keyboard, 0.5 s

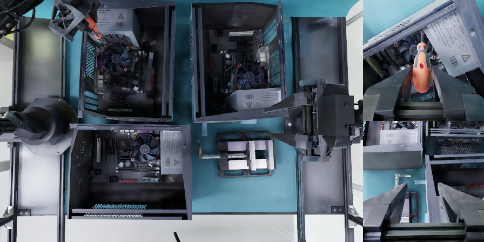R 199 473 20, -71 70 -1, -1 0 100, 42. L -233 589 284, -3 100 -1, 50 2 87, 22. Camera 830, 2 100 5, 100 -2 0

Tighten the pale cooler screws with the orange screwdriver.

L> a3 f1 k2 e52 x22
